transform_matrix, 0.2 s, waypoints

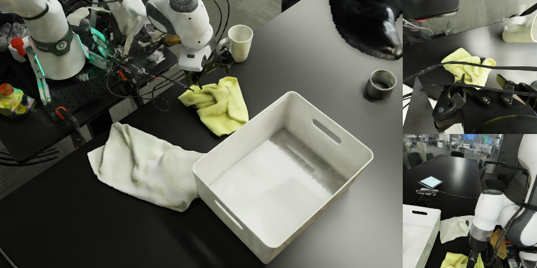R 364 322 99, 7 25 -97, 23 94 26, 88. Camera 1005 -240 1101, -43 34 -84, 63 78 0
matrix: -0.971 0.231 0.066 0.364 0.240 0.939 0.248 0.322 -0.004 0.257 -0.966 0.099; gripper: 0.088

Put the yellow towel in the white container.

matrix: -0.974 0.217 0.059 0.369 0.224 0.942 0.251 0.321 -0.001 0.258 -0.966 0.061
